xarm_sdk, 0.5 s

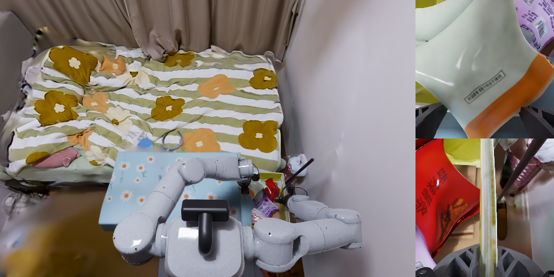R 308 -435 -60, 42 -1 -91, -2 -100 0, 8. L 356 -201 20, 2 -18 -98, -100 -5 -1, 61. Camera -102 -13 1311, 50 1 -86, 2 -100 0
right.set_servo_cartesian([308.0, -435.1, -59.5, 179.8, -24.6, -1.0])
right.set_gripper_position(87)
left.set_servo_cartesian([356.1, -201.4, 20.5, -179.4, -10.6, -87.2])
left.set_gripper_position(662)

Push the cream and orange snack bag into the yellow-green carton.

right.set_servo_cartesian([307.9, -434.9, -59.5, 179.8, -24.6, -1.0])
right.set_gripper_position(0)
left.set_servo_cartesian([354.7, -233.2, 19.3, -180.0, -16.5, -87.3])
left.set_gripper_position(674)
